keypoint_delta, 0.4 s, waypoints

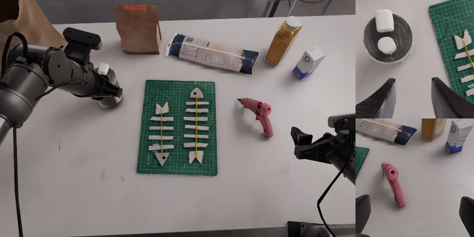R 304 551 228, -10 63 77, 99 2 11, 93. L -187 553 339, 12 92 37, 95 0 -32, 34. Camera 744, 0 91 42, 100 0 0

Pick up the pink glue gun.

R483504599515560399422549450 L506502493506499499499498506
